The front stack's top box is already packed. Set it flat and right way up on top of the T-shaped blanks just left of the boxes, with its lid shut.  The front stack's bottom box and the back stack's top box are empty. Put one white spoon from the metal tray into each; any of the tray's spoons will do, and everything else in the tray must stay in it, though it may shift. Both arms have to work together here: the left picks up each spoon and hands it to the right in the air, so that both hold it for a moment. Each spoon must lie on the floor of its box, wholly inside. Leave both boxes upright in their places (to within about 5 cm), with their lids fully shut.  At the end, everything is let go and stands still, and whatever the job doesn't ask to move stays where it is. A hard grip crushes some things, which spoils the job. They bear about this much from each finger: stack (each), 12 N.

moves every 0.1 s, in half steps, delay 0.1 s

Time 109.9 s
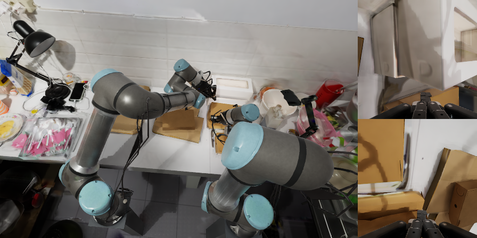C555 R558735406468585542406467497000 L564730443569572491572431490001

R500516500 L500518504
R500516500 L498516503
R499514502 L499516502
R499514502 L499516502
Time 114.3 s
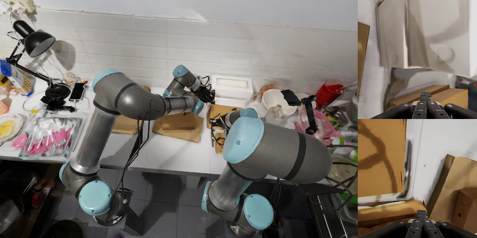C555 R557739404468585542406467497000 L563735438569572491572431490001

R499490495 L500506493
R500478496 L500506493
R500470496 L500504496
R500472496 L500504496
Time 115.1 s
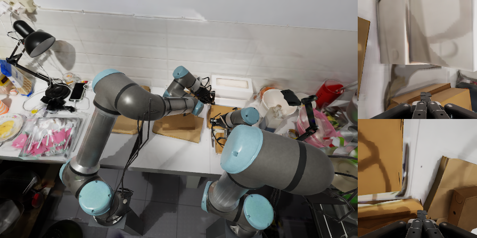C555 R557735402468585542406466497000 L563736437569572491572431490001

R501470503
R501472503
R501474503
R501476503
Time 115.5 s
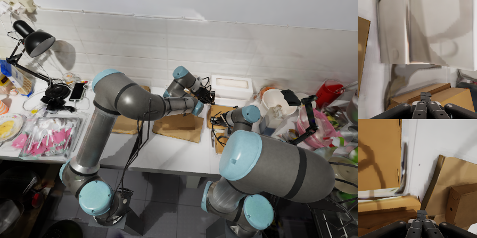C555 R557732402468585542406466497000 L563736437569572491572431491001

R501478503
R500478504
R500480504
R500482504
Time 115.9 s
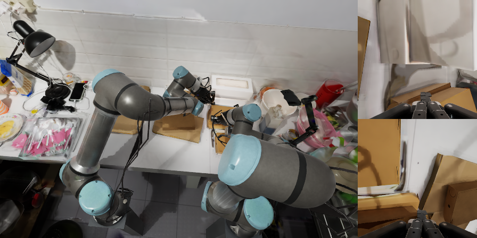C555 R557730402468585542406466497000 L563736437568572491572431491001

R501484503
R502486504
R502488504
R501488503
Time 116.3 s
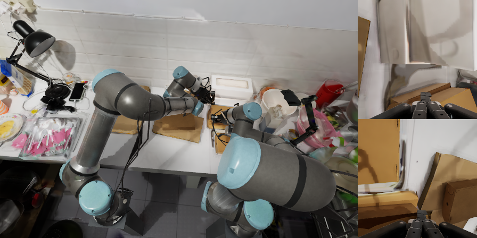C555 R557728403468585542406466497000 L563736437568572491572431491001

R501488503
R501488503
R501490503
R501490503
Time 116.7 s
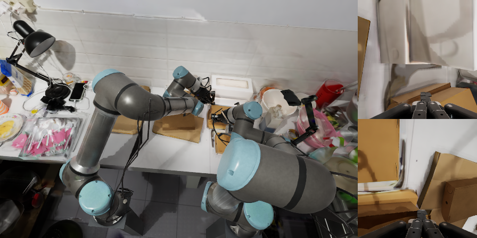C555 R557727403468585542406466497000 L563736437568572491572431491001

R501490503
R501490503
R501490503
R501488503
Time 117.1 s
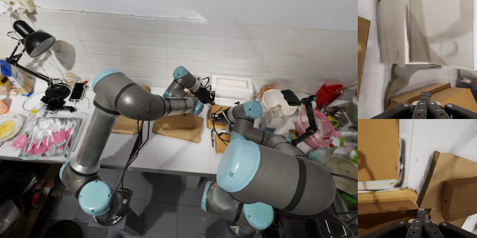C555 R557726403468585542406466497000 L563736437568572491572431491001

R501490503
R501492503
R501494503
R501496503
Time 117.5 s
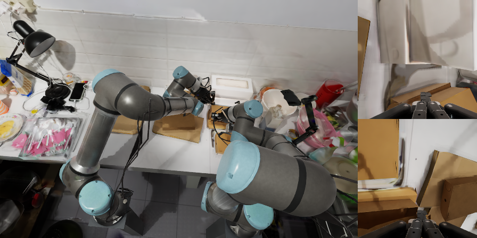C555 R557725403468585542406466497000 L563736437568572491572431491001

R501496503
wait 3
R501490505
R502482508
R503474511
R503468514
R502466515
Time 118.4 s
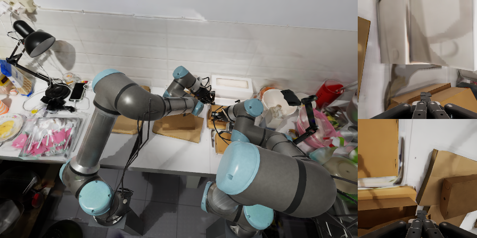C555 R557723404468585542406466497000 L563736437568572491572431490001

R503464518
R503464518
R503464518
R504466521
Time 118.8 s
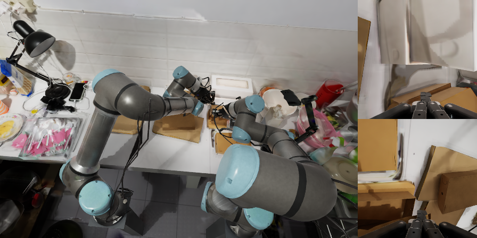C555 R557719406468585542406466497000 L563736437568572492572431490001

R504468521
R504470521
R505470524
R503476518
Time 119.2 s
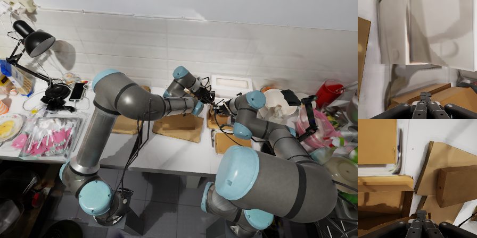C555 R558716409468585542406466496000 L563736437568572492572431490001

R503484514
R501492505
hold
hold
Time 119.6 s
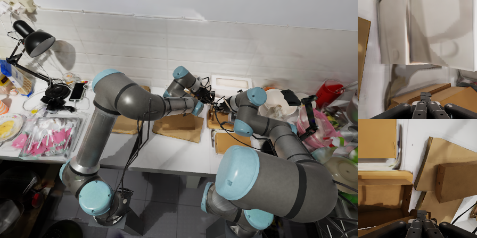C555 R558714410468585542406467496000 L563736437568572492572431490001

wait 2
R499498497 L493494503
R500496493 L489486507
R499494490 L480478509
R501492487 L473470510
R500494484 L470464512
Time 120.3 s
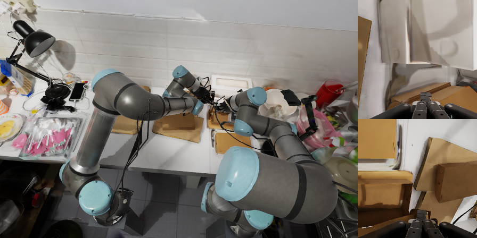C555 R558713409468585542406467497000 L562735437568572491572431491001

R501496482 L469462509
R503500483 L465464507
R505504484 L466464506
R506508485 L467466501505500499500
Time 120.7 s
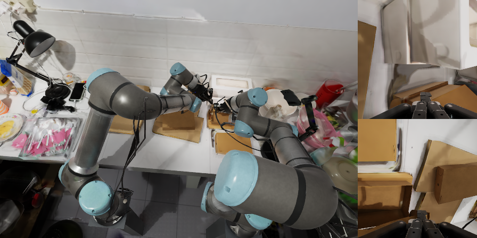C555 R558713408468585542406467497000 L559731438568572491572431491001

R507510488503502499500 L468468495510500499500
R509512489 L471474485516500500500
R511512490 L477482477521498501500
R511512490 L482488468525498501500
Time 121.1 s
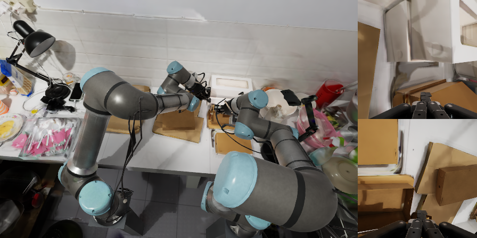C555 R559714406469585543406467497000 L554728437568573494572431488001

R511514490 L487494462530498501500
R510514492501500498500 L490498459532498501500
R510514492 L491498457532498501500
R510514492502500497500 L491500457532496501500
